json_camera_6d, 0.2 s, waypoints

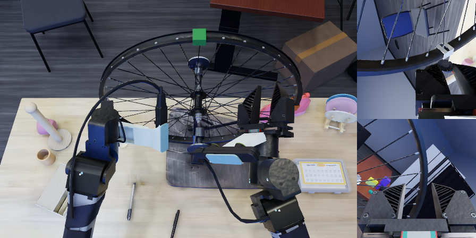R 195 -69 648, 9 -98 17, 60 -9 -80, 49. L -197 -20 818, -17 -50 85, 0 86 51, 28. Camera 1117, -3 -48 -88
{"right": {"position": [0.195, -0.069, 0.648], "rotation": [-0.799, -0.172, -0.576, 0.595, -0.088, -0.799], "gripper": 0.049}, "left": {"position": [-0.197, -0.020, 0.818], "rotation": [0.986, -0.083, 0.143, -0.001, 0.861, 0.509], "gripper": 0.028}}

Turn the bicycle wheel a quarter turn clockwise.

{"right": {"position": [0.161, -0.115, 0.622], "rotation": [-0.937, -0.061, -0.345, 0.351, -0.186, -0.918], "gripper": 0.051}, "left": {"position": [-0.197, -0.019, 0.819], "rotation": [0.986, -0.087, 0.140, 0.003, 0.859, 0.512], "gripper": 0.022}}
